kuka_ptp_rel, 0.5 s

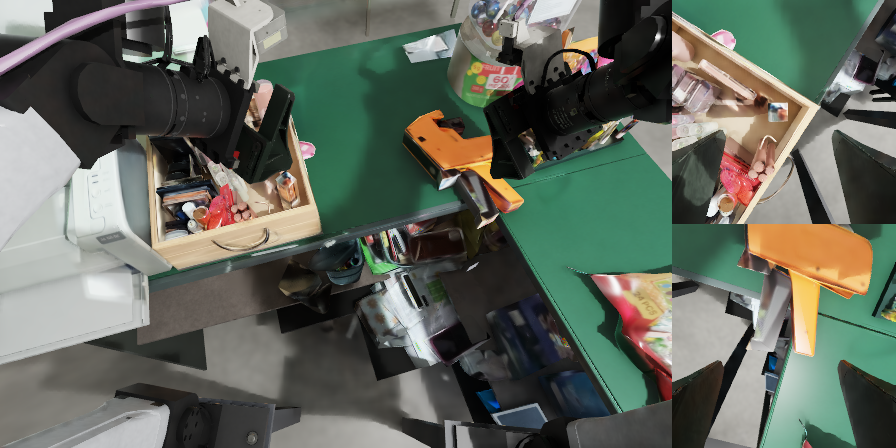R joints -1 100 85 -51 -18 -35, 390 -206 150, 39 30 -87, 61 -80 0, 87. L joints -5 76 71 -43 25 23, 333 142 226, 57 -47 -67, -62 -79 3, 81. Camera 51 17 571, 45 6 -89, 8 -100 -3

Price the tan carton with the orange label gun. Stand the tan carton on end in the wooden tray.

R: GRIP(87.0)
L: PTP_REL {A1 -0.31, A2 1.03, A3 2.82, A4 -6.03, A5 -1.54, A6 0.04}
L: GRIP(86.6)
